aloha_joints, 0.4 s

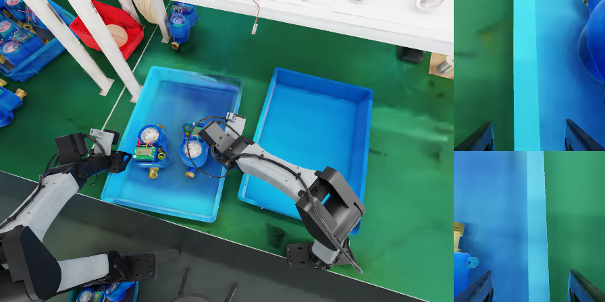R joints 43 112 78 -30 25 53, 384 -55 72, 59 -4 -81, -25 -96 -13, 55. L joints 11 90 48 -18 19 19, 361 321 58, 52 -23 -82, -26 -96 10, 52. Camera 70 -38 802, 35 -1 -94, -7 -100 -2
[0.186, 1.562, 0.832, -0.317, 0.330, 0.328, 0.53, 0.742, 1.948, 1.357, -0.517, 0.444, 0.934, 0.56]

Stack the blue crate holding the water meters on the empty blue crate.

[0.186, 1.568, 0.821, -0.304, 0.330, 0.328, 0.37, 0.744, 1.994, 1.351, -0.509, 0.447, 0.934, 0.36]
